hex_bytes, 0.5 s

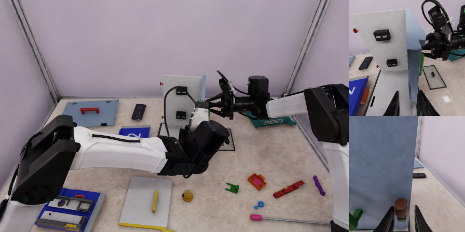R 130 514 671, -98 14 15, 15 -4 99, 29. L 73 478 506, 11 29 95, 99 5 -13, 29. Camera 664, 0 65 76, 100 0 0

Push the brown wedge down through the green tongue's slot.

7FD800744809802802B038018008037F6804800AF1
